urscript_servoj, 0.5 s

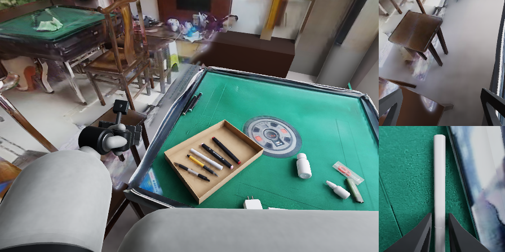R joints 3 111 -48 -108 117 0 5, 237 -539 14, 28 -19 -94, -59 -81 -1, 19. L joints 15 41 8 -131 39 55 19, 519 311 104, 74 14 -66, 1 -98 -20, 89. Torso joints 637. Base. Camera 59 57 605, 70 2 -72, 2 -100 -1
servoj([0.0591, 1.9302, -0.8309, -1.8848, 2.0345, 0.0049, 0.0914]) # right
rq_move(201) # right
servoj([0.2560, 0.7113, 0.1334, -2.2807, 0.6729, 0.9653, 0.3349]) # left
rq_move(2) # left
set_torso([0.637])
set_base([0.000, 0.000, 0.0000])

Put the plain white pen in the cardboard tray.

servoj([0.0611, 1.9288, -0.8253, -1.8807, 2.0345, 0.0048, 0.0947]) # right
rq_move(255) # right
set_base([0.000, 0.000, -0.0001])
